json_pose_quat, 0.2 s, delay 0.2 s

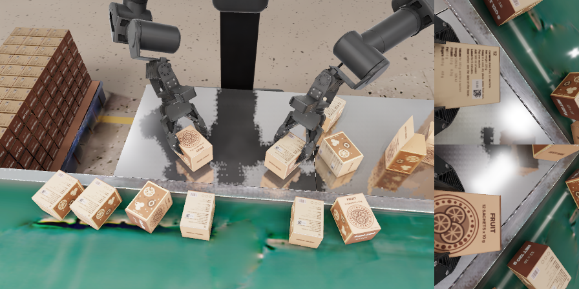R 422 -108 59, 41 40 -82, 71 -71 1, 73. L 422 170 59, 45 -36 -82, -64 -77 -1, 68. Camera 1001 39 859, -60 -7 -80, -10 99 -2
{"right": {"position": [0.422, -0.108, 0.059], "rotation": [0.113, -0.881, -0.366, -0.280], "gripper": 0.073}, "left": {"position": [0.422, 0.170, 0.059], "rotation": [0.097, 0.896, -0.325, 0.286], "gripper": 0.068}}

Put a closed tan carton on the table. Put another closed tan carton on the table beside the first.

{"right": {"position": [0.422, -0.109, 0.037], "gripper": 0.066}, "left": {"position": [0.419, 0.170, 0.034], "rotation": [0.103, 0.897, -0.324, 0.283], "gripper": 0.060}}
